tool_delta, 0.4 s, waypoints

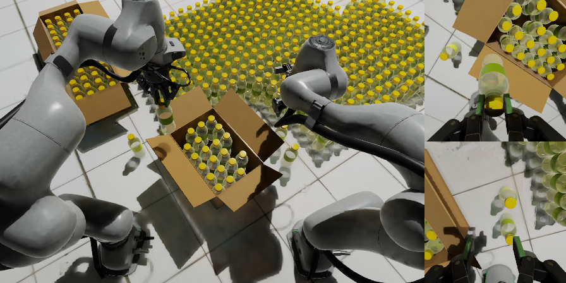R 274 831 580, -5 100 3, 96 4 27, 59. L -168 685 523, -2 100 -8, 95 0 -30, 30. Camera 1144, -1 88 48, 100 1 0

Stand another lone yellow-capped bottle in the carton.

R519543580496495509499 L583611511499502486471
